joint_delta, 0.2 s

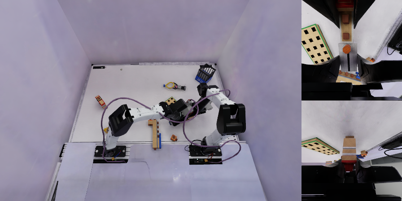R joints 3 92 60 -66 -16 71, 224 -218 78, -14 26 -96, -93 -36 4, 31. L joints -66 115 88 -30 1 0, 189 -132 73, 20 -50 -84, -92 -38 1, 50. Camera -178 27 953, 51 1 -86, 0 -100 -2

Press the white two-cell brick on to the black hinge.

R508505485529551504469 L499503506495498500459
